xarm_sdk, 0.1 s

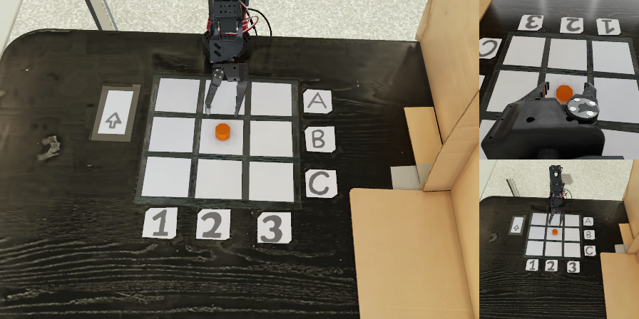R 213 27 72, 74 13 -66, 16 -99 -1, 45. Camera 767 82 803, -52 -2 -85, -10 99 3
arm.set_servo_cartesian([213.5, 27.2, 72.0, -179.1, -48.8, 8.5])
arm.set_gripper_position(335)

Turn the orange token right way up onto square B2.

finish()
